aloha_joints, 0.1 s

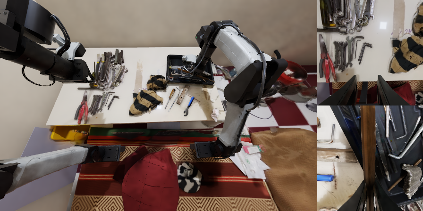R joints 9 133 130 -85 0 -54, 449 -246 112, 2 0 -100, 90 -44 2, 12. L joints -10 84 97 -83 -3 -9, 296 277 264, 33 0 -94, -1 -100 0, 30. Camera 55 4 562, 37 -3 -93, -3 -100 1
[-0.178, 1.471, 1.685, -1.453, -0.058, -0.161, 0.30, 0.165, 2.328, 2.262, -1.482, 0.001, -0.947, 0.12]

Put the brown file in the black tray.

[-0.178, 1.471, 1.685, -1.453, -0.058, -0.161, 0.31, 0.176, 2.472, 2.444, -1.454, 0.013, -1.295, 0.00]
